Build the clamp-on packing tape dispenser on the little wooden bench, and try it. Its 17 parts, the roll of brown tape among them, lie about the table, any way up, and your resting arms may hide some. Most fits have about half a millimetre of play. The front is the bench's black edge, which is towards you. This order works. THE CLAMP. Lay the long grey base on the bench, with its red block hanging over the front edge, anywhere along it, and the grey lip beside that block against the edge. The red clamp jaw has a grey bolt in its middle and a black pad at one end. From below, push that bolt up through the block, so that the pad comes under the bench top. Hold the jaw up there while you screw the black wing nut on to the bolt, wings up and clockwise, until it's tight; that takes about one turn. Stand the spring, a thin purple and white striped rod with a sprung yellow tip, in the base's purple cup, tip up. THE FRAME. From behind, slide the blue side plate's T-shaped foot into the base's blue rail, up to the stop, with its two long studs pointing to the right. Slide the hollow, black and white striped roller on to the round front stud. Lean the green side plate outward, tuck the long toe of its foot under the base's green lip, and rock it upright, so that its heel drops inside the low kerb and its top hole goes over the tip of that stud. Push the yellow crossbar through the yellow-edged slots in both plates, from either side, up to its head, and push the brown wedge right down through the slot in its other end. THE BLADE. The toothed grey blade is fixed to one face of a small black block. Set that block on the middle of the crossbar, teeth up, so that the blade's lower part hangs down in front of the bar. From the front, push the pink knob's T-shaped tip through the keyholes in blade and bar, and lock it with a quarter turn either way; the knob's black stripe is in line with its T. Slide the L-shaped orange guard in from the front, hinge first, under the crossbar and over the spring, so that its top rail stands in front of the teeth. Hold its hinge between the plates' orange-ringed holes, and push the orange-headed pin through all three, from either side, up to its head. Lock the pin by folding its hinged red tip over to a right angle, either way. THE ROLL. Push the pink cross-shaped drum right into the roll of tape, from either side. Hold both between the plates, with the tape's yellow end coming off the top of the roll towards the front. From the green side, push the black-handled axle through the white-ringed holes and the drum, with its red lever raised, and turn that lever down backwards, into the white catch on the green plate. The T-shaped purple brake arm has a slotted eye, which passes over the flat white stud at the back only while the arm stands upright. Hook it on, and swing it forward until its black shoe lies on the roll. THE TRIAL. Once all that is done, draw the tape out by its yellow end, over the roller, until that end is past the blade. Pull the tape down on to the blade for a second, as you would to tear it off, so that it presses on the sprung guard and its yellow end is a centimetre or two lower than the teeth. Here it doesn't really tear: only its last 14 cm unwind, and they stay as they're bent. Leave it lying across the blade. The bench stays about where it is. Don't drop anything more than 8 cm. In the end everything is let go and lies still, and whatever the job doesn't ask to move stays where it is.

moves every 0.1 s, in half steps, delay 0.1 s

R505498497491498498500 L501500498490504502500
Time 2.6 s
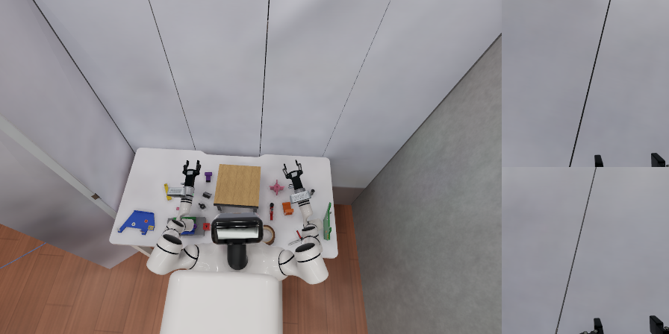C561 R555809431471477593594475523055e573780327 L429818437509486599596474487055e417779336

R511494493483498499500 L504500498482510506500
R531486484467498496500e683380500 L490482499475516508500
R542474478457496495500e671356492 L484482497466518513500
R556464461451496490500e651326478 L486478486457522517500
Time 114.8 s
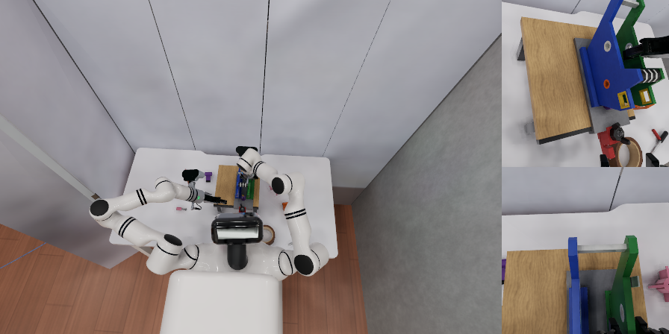C561 R503810408503597526600499494022e534705352 L463802374547586519588456484043e379720331

R497438485 L388552537496474523500
R497420482 L390552535495476522500
R514416465495504512500 L388552537496476520500
R531418448488508524500 L388552534496476520500e498492496
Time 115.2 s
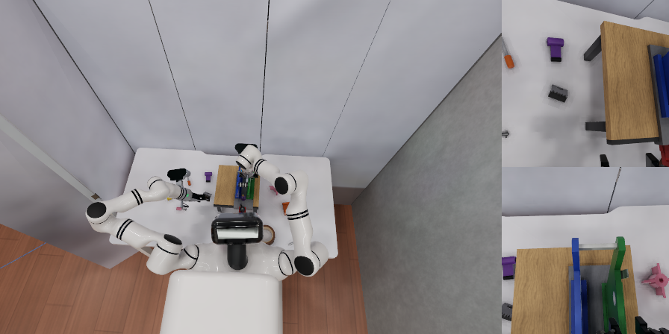C561 R503798402500597524600502494022e541698349 L443811380532592523595468499043e378719329

R546446439485508534500 L389554532496476520500e502496501
R548478433485502540500 L393548541499478520500
R548500428486498538500 L397550539497480519500
R538504433489496535500 L398554532496478517500
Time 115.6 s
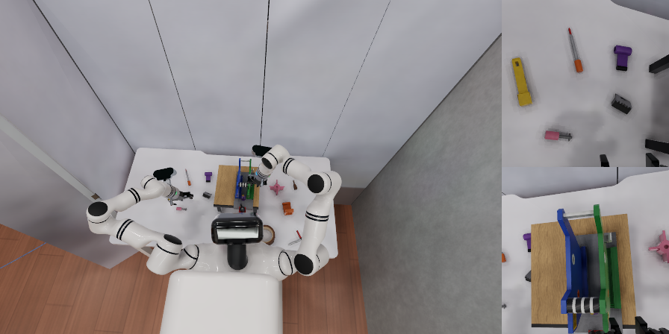C561 R510792387475596512596526494022e564691344 L419823387514596523597482516043e378721329

R531508438491494526500 L401560531497478519500
R529510446490494521500 L401564531497478519500
R519508459494496516500 L417564530496482517500
R516508469495500512500 L430564527496484515500e522540536
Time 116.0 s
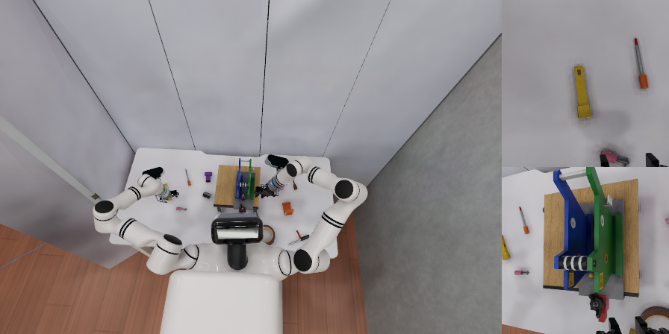C561 R515794376459591505591541498022e580693339 L397835393496597522595497532043e380728333

R506502484498498506500 L462564523498490509500
R505500497 L485560524500494503500
L500550516
L502542507
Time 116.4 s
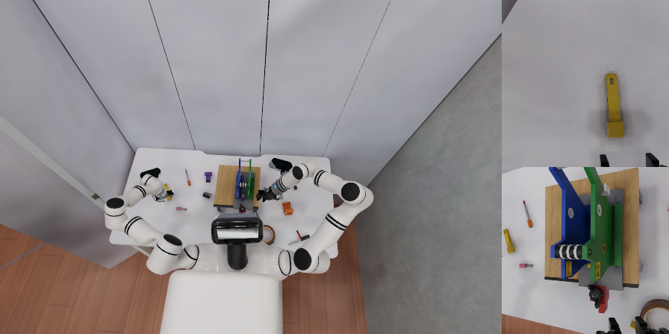C561 R516794373457590504590544499022e584694337 L391847397491597520593501537043e383736338

L503522505
L503508500
hold
hold
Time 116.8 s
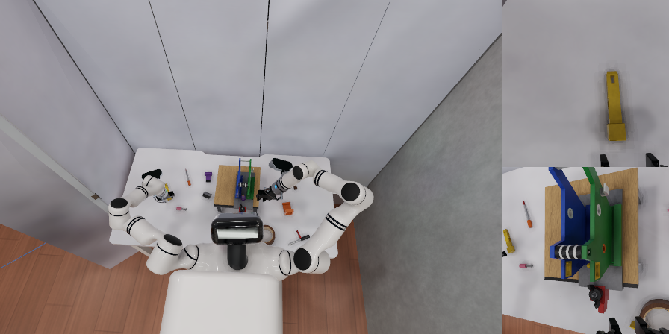C561 R516794373457590504590544498022e584694337 L391850398491598520593501537043e385740339

L497518510
L493534518
L498548522
L499556526
L506550518
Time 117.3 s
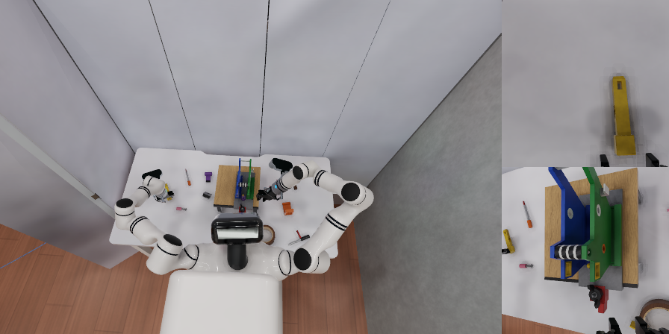C561 R516794373457590504590544498022e584694337 L388858402490597520593502537043e388746341

L511540509
L506526505
L503518505
L505508504
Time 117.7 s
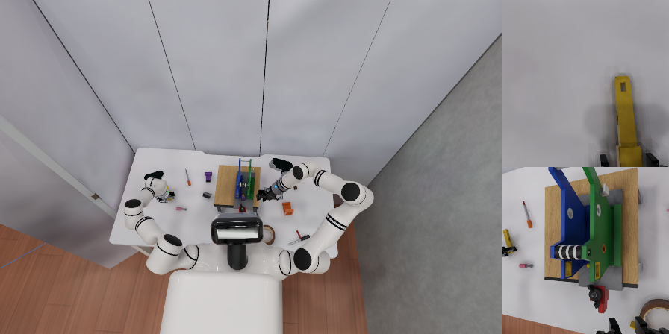C561 R516794373457590504590544498022e584694337 L388864403491597520593501537043e392752343

L506502502
L503500503
L503500503
L503500503
hold
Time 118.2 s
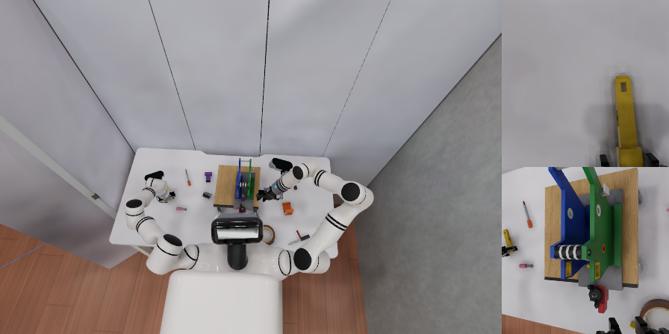C561 R516794373457590504590544498022e584694337 L389864403491598520593501537043e393752343

hold
hold
hold
L500500500500500500460
L500500500500500500460
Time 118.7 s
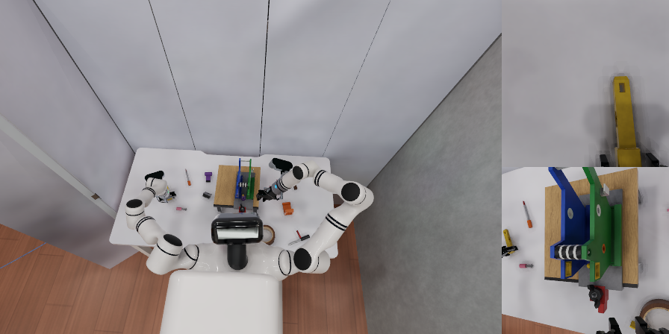C561 R516794373457590504590544498022e584694337 L389864403491598520593501537030e393753343

L500500500500500500470
L500500500500500500477
L500500500500500500477
L500500500500500500477
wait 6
L500478500
L500456500
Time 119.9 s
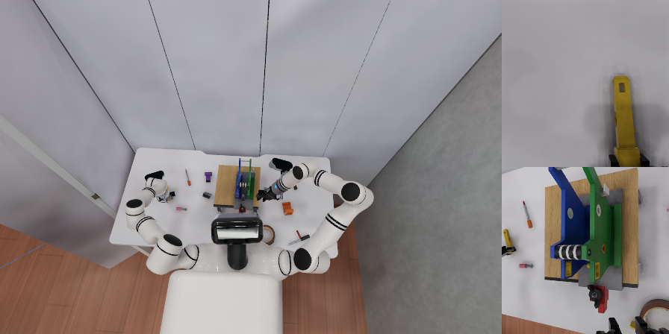C561 R516794373457590504590544498022e584694337 L390863403492598520593500538024e392750343

L504428498502514501490
L511412496502524501490
L535406493502550501490
L557408485502572501490
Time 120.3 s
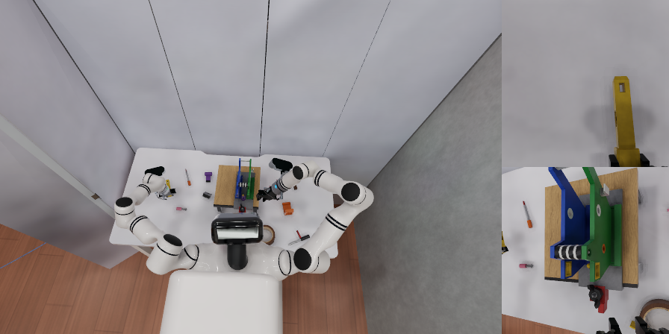C561 R516794373457590504590544498022e584694337 L396847403497597522599500515024e386740341

L575418482502578501490
L576426478502580501490
L586430478501582498490
L588434480501580498490e508458509
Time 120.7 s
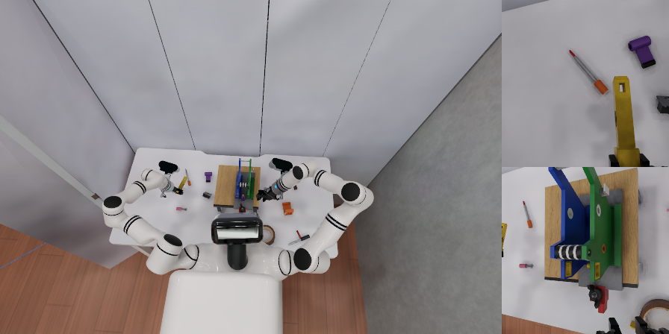C561 R516794373457590504590544498022e584694337 L413832399511597521589500455024e384730339

L592438478500580500490e516464518
L596434482501582498490
L600438480501582498490
L600444477500582500490
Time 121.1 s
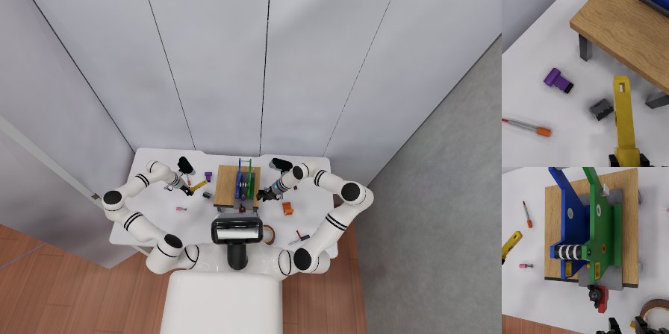C561 R516794373457590504590544498022e584694337 L433819394522597512546500411024e387724343

L598452480500574500490
L595460483500564497490
L585474485498548499490
L577482489500532500490
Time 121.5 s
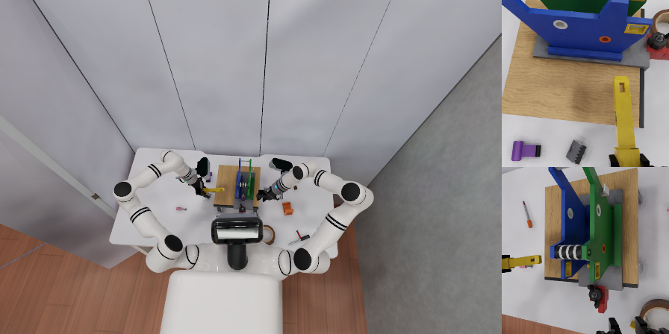C561 R516794373457590504590544498022e584694337 L452811391526597500501500400024e396724351

L559492492500516500490
L542498496
L520502498
L506500500
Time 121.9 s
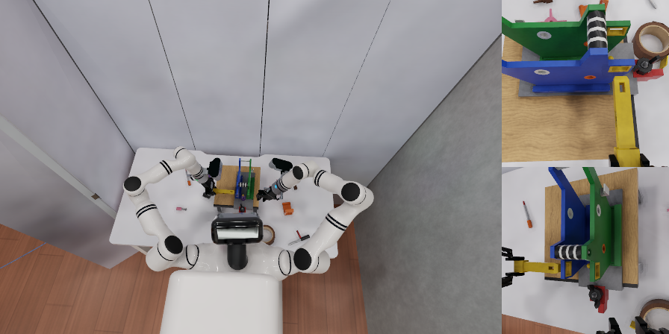C561 R516794373457590504590544498022e584694337 L461809390526597498494500400024e401724355

hold
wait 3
L504502498
L510502498498498499490
L511502496
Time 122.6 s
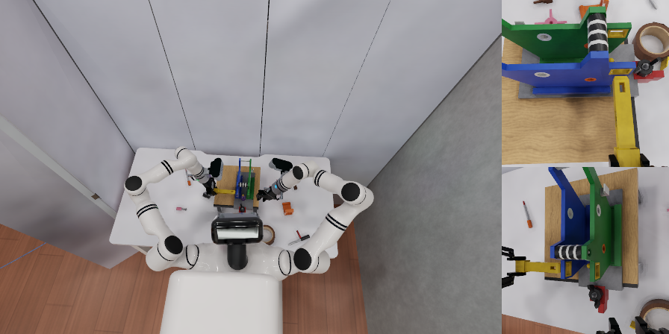C561 R516794373457590504590544498022e584694337 L462810390526597498494500400024e402724356

L508500499
L506500500
L506500500
L506500500
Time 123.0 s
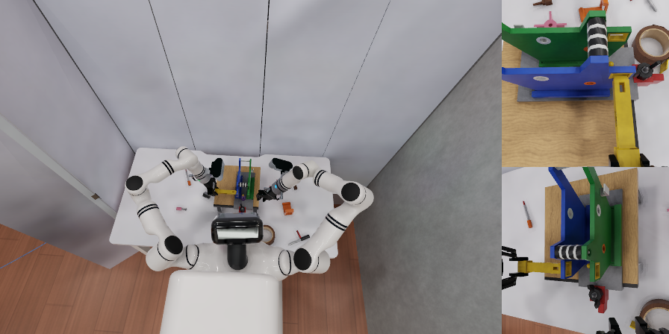C561 R516794373457590504590544498022e584694337 L463810390526597498494499400024e403724356

L511500499
L514500499
L517500499
L517500499
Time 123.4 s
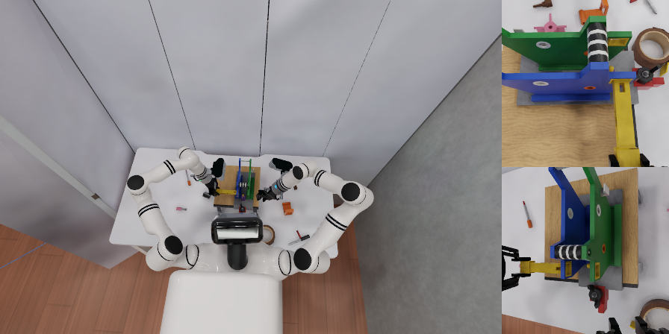C561 R516794373457590504590544498022e584694337 L465810389526596498495499400024e404725357

L516500500
L516500500
L514500499
L517500499
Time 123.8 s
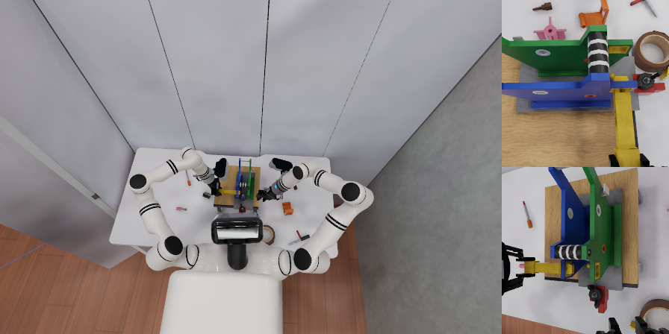C561 R516794373457590504590544498022e584694337 L468810389526596498495499400024e406725358

L517500499
L516500500
L514500499
L515500497
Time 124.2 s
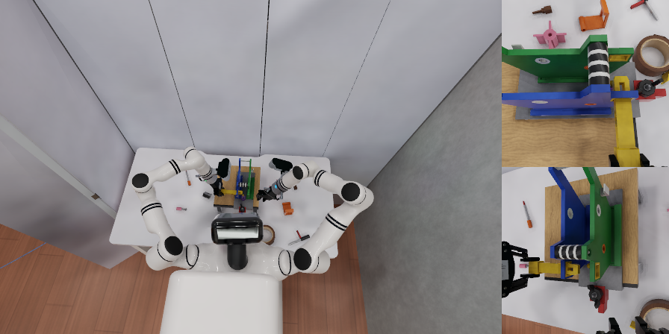C561 R516794373457590504590544498022e584694337 L470810389526596498495499400024e408725359

L517500499
L517500499
L514500499
L514500499
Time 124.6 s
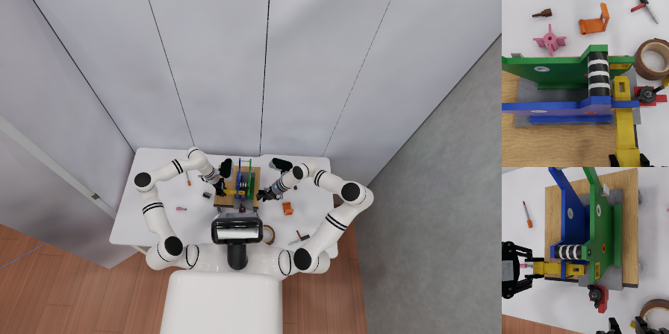C561 R516794373457590504590544498022e584694337 L473810389526597498495499400024e410725360

L517500499
L517500499
L511500499
L508500499
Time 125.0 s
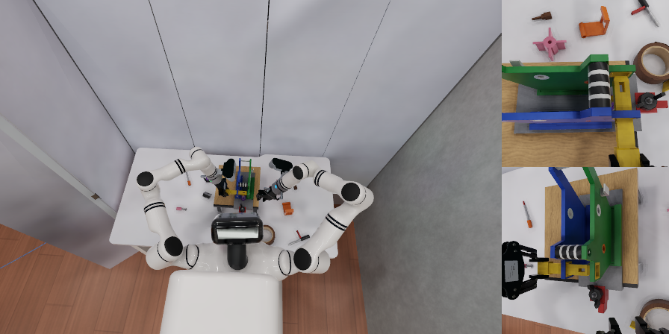C561 R516794373457590504590544498022e584694337 L476810389526597498494499400024e411725361

L506500500
L506500500
L511500499
L514500499
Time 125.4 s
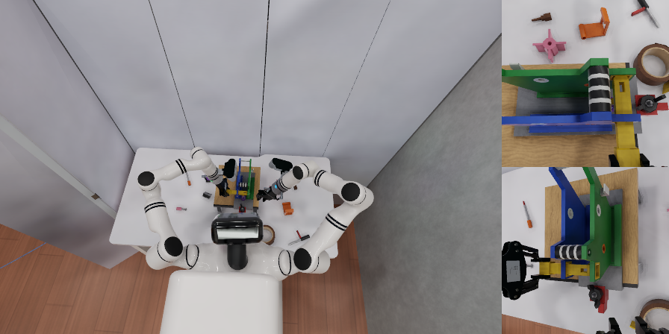C561 R516794373457590504590544498022e584694337 L477810389526597498495499400024e413725361

L517500499
L517500499
L511500499
L511500499
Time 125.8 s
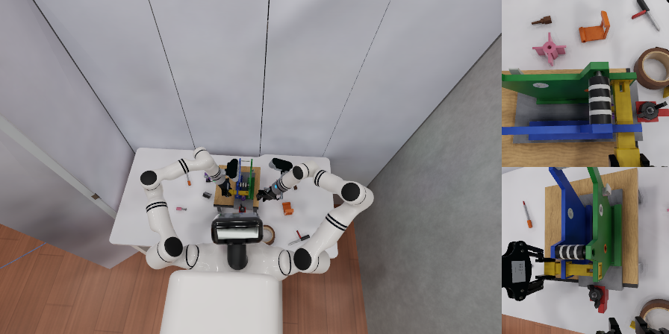C561 R516794373457590504590544498022e584694337 L479810389526597498494499400024e414725362

L514500499
L517500499
L517500499
L514500499
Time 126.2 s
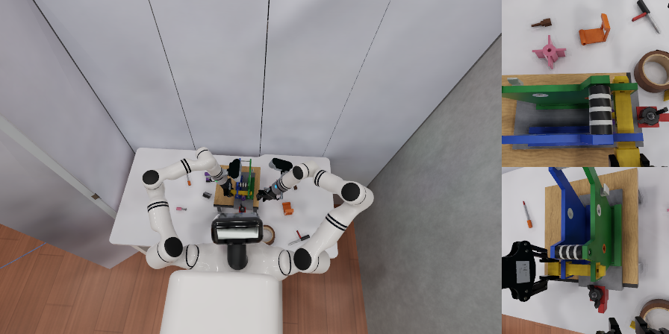C561 R516794373457590504590544498022e584694337 L482810388526597498495499400024e416725362

L508500499
L506500500
hold
hold
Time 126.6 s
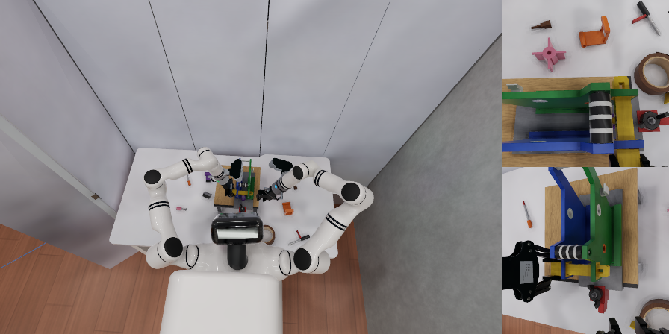C561 R516794374456590504590544500022e586695336 L483810388526597498494499400024e417725363

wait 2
R506512502506496505500 L500500500500500500515
R510524506515492510500 L500500500500500500515
R523540504522490514500 L500500500500500500512
R527546502529486519500
R531544494526488516500 L494478500
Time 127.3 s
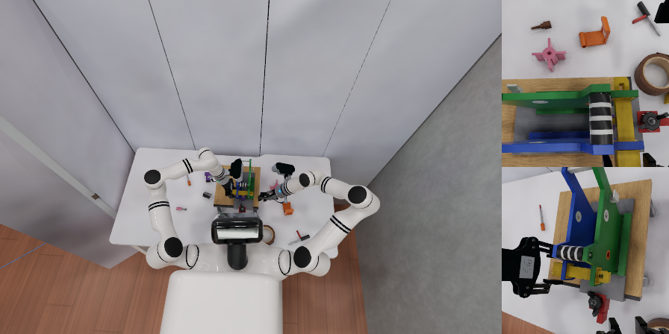C561 R518800375446583514584551518022e593700333 L483810388526596498494499400037e416724362

R532540490520492514500 L489456501
R522526490514494512500 L468436507505496497500
R519522487508498509500 L450428510508490494500
R508510491503500505500 L413480516516476487500
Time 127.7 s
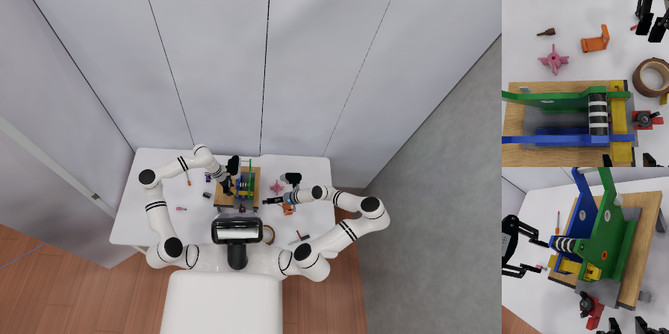C561 R522805374438576521578555531022e602708328 L479798389529596501497502400037e408721357

R504508493 L390532520525462479500
L376572511521452478500
L384584505515446476500
L393596491508438475500e421522395
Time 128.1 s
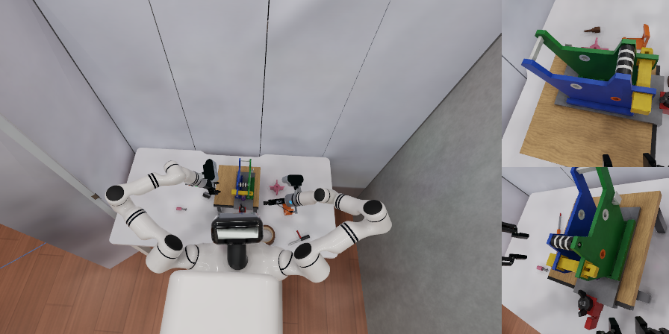C561 R523806374438576521578555529022e604710327 L460808393541587528530515406037e386723340

L399602483505432475500e442540404
L416600485502432478500
L430606478500430479500
L448610478497434482500
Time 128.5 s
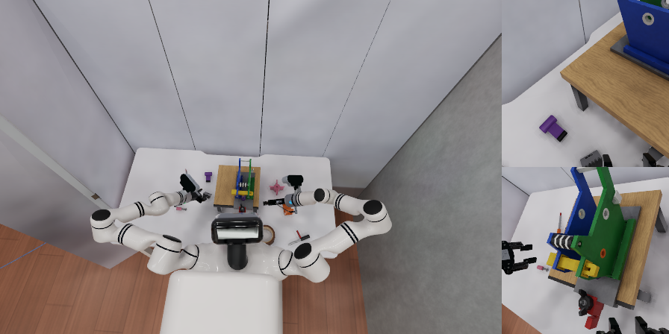C561 R523806373438576521578556529022e604710327 L441827393534578552576509436037e377739321

L461612478492440485500
L489590501493460489500
L506576518496480492500
L515550526500492494500
